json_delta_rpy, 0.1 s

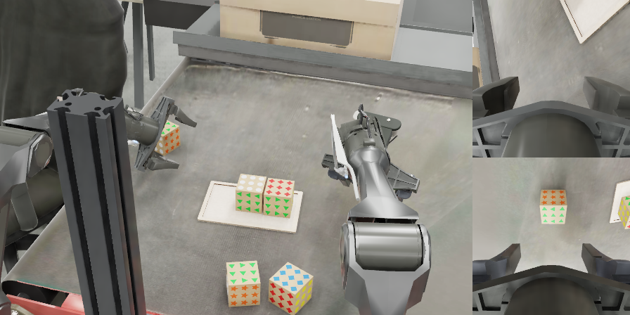R 412 -257 170, 56 -11 -82, 19 98 -1, 86. L 553 162 86, 54 -61 -58, -56 25 -79, 85. Camera -548 -284 913, 77 23 -59, 28 -96 0

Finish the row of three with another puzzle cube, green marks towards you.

{"left": {"position": {"x": 4.9, "y": 11.0, "z": -1.2}, "rotation": {"roll": -3.9, "pitch": 4.8, "yaw": 6.6}, "grip": 1.00}}
